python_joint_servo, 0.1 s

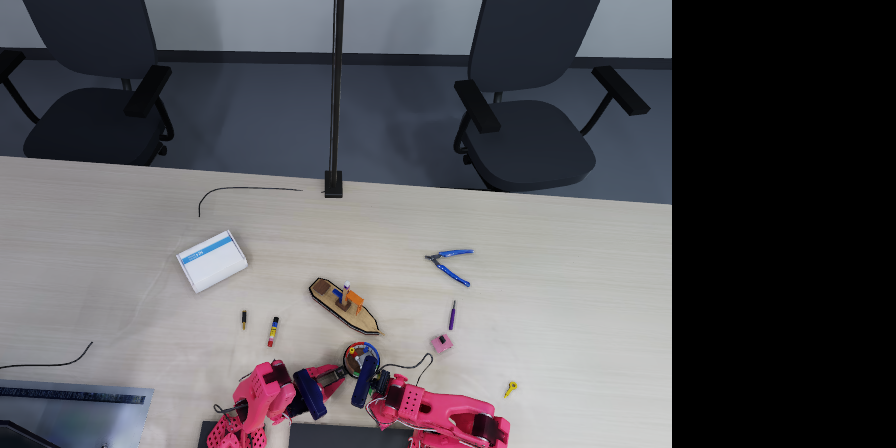R joints -72 -39 60 71 53, 34 -83 33, 0 -2 -100, 53 -85 2, 11. L joints 60 25 80 -80 92, 113 8 18, 47 -77 -43, -85 -52 0, 19. Camera -105 24 878, 57 0 -82, 4 -100 3
right.servo_j([-1.250, -0.685, 1.043, 1.231, 0.921])
right.gripper.move(0.011)
left.servo_j([1.048, 0.442, 1.396, -1.399, 1.614])
left.gripper.move(0.019)

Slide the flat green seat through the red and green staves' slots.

right.servo_j([-1.215, -0.650, 1.014, 1.210, 0.950])
right.gripper.move(0.000)
left.gripper.move(0.000)
